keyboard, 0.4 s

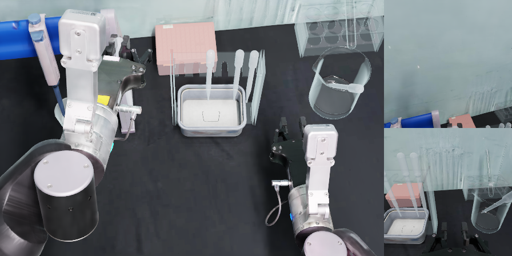R 168 937 474, -4 25 97, 100 3 4, 24. L -95 693 470, 13 30 95, 99 0 -14, 8. Camera 1064, 0 89 45, 100 0 0

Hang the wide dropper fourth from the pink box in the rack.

R> d71 r29 s19 i23 q2 j1 L> d76 r17 w39 q1 j1 x3
